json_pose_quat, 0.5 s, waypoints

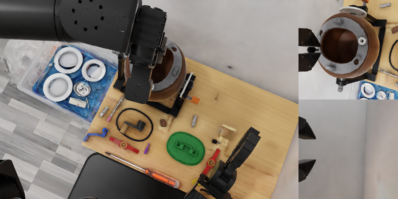R 383 -225 200, 86 -11 50, 47 -17 -86, 44. L 475 105 254, 41 4 -91, -15 99 -2, 12. Camera 211 -4 884, 21 9 -97, 42 -91 0
{"right": {"position": [0.383, -0.225, 0.200], "rotation": [0.535, -0.352, 0.358, -0.680], "gripper": 0.044}, "left": {"position": [0.475, 0.105, 0.254], "rotation": [0.211, -0.076, 0.974, 0.005], "gripper": 0.012}}

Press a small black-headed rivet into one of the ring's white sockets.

{"left": {"position": [0.503, 0.105, 0.241], "rotation": [0.212, -0.070, 0.975, 0.008], "gripper": 0.000}}
